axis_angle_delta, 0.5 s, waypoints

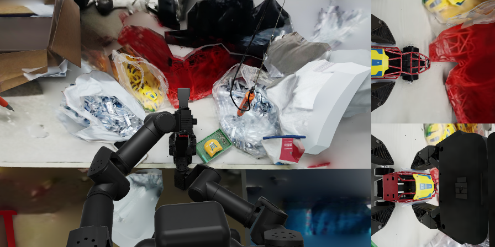R 496 8 22, 83 0 -56, 0 -100 0, 66. L 550 10 41, 34 0 -94, 1 -100 0, 63. Camera 54 6 1374, 34 0 -94, -1 -100 0

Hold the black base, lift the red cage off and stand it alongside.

right position: 0.0 0.0 -0.1; rotation: -0.80 0.49 0.35 0.1; gripper: 2.5
left position: 0.1 -0.1 2.2; rotation: -0.71 -0.27 -0.65 0.2; gripper: 2.3
